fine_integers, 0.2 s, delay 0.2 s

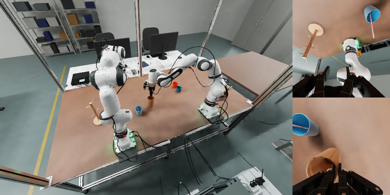R 301 97 160, -3 6 -100, 91 -40 -5, 9. L 327 451 427, -62 34 -71, -49 -87 1, 48. Camera -558 478 1093, 66 -25 -71, -35 -94 0
30074,9722,16049,-25778,-16766,-134,908,32678,45093,42684,-26557,7079,10957,4783

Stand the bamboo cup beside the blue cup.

29088,13044,15692,-25749,-17451,-204,5,32673,45114,42736,-26573,7082,10925,4788
